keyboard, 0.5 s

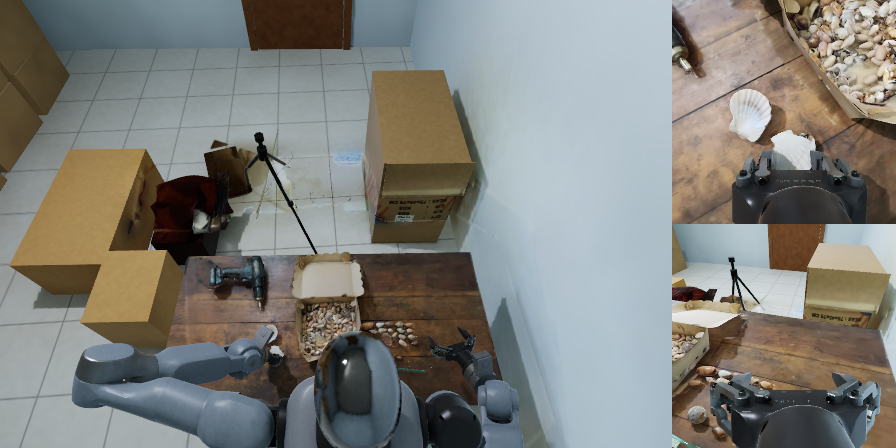R 359 1225 401, -23 57 79, 96 0 28, 103. L -211 1376 366, 15 95 26, 87 0 -49, 47. Camera 1393, 0 83 56, 100 -1 0

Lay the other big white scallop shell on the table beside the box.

L> x23
